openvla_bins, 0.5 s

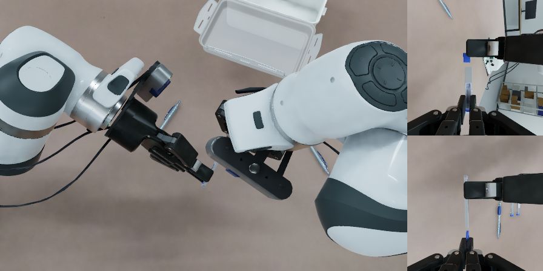R 49 5 693, -34 17 93, -80 -57 -18, 3. L -1 63 674, 80 57 19, 34 -17 -92, 10. Camera 799, 1 -43 -90

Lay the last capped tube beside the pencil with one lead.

128 128 128 128 128 128 0 128 128 128 128 128 128 25
